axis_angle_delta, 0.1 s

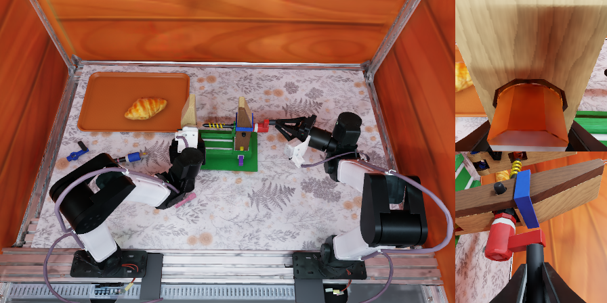R 357 -164 194, 47 88 -12, 24 1 97, 14. L 361 99 117, 96 -1 -27, -2 -100 -2, 42. Camera -146 5 957, 48 -2 -88, 0 -100 3

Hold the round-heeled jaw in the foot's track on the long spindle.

right position: 0.0 0.0 0.0; rotation: -0.24 -0.96 0.16 0.1; gripper: 0.0
left position: 0.1 -0.3 0.3; rotation: -0.79 -0.34 -0.50 1.1; gripper: 0.0
